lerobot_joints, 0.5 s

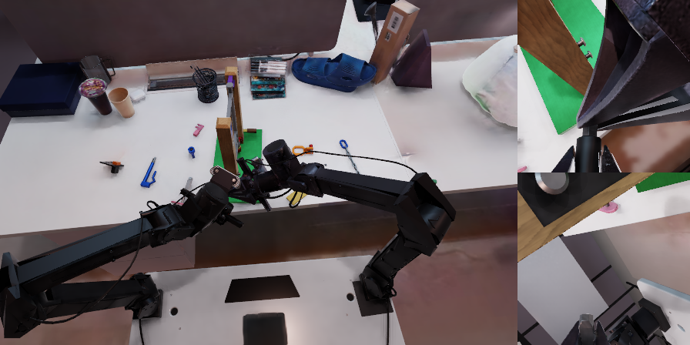R joints 42 90 55 -1 -35 94, 240 68 141, 7 87 -48, -51 -38 -77, 7. L joints -60 63 47 -35 -26 -13, 217 88 148, 63 -28 -72, -54 -82 -16, 15. Camera -145 8 863, 52 -3 -85, -8 -100 -2
{"right_j1.pos": 42.4, "right_j2.pos": 89.8, "right_j3.pos": 55.3, "right_j4.pos": -1.0, "right_j5.pos": -35.0, "right_j6.pos": 93.9, "right_grip.pos": 8, "left_j1.pos": -60.3, "left_j2.pos": 62.7, "left_j3.pos": 46.7, "left_j4.pos": -35.3, "left_j5.pos": -25.6, "left_j6.pos": -12.9, "left_grip.pos": 17}

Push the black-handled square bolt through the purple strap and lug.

{"right_j1.pos": 42.2, "right_j2.pos": 89.6, "right_j3.pos": 55.3, "right_j4.pos": -1.3, "right_j5.pos": -35.1, "right_j6.pos": 93.8, "right_grip.pos": 20, "left_j1.pos": -60.2, "left_j2.pos": 62.7, "left_j3.pos": 46.7, "left_j4.pos": -35.3, "left_j5.pos": -25.4, "left_j6.pos": -12.7, "left_grip.pos": 0}
